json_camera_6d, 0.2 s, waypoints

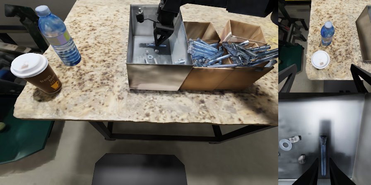R 78 -214 523, -16 51 84, 5 -85 53, 19. L -276 -135 176, -1 -16 99, 100 2 1, 99. Base. Camera 358, 2 -52 -85
{"right": {"position": [0.078, -0.214, 0.523], "rotation": [-0.986, -0.126, -0.107, 0.051, -0.848, 0.527], "gripper": 0.019}, "left": {"position": [-0.276, -0.135, 0.176], "rotation": [0.022, -0.986, -0.162, 1.000, 0.021, 0.009], "gripper": 0.099}, "base": [0.000, 0.000, 0.000]}

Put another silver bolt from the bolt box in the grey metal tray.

{"right": {"position": [0.079, -0.214, 0.524], "rotation": [-0.986, -0.120, -0.115, 0.043, -0.853, 0.519], "gripper": 0.022}, "left": {"position": [-0.276, -0.135, 0.177], "rotation": [0.022, -0.987, -0.162, 1.000, 0.021, 0.009], "gripper": 0.099}, "base": [0.000, 0.000, 0.000]}
